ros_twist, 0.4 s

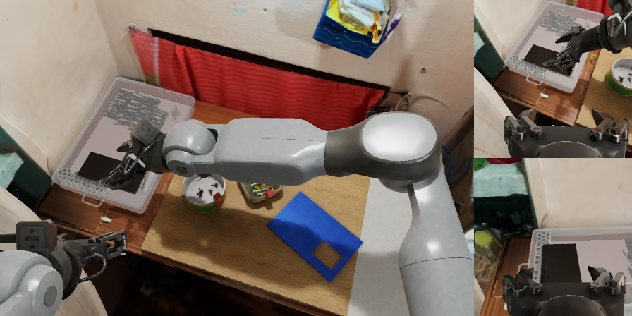R 638 193 91, 42 62 -66, 83 -56 0, 89. L 427 205 204, 56 -13 -82, -22 -98 1, 89. Camera 123 27 896, 49 -14 -86, -27 -96 0

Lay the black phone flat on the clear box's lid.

right_twist: {linear: {x: -0.023, y: -0.050, z: 0.039}, angular: {x: 0.00, y: 0.00, z: 0.00}}
right_gripper: {position: 0.089}
left_twist: {linear: {x: 0.000, y: 0.000, z: 0.000}, angular: {x: 0.00, y: 0.00, z: 0.00}}
left_gripper: {position: 0.089}
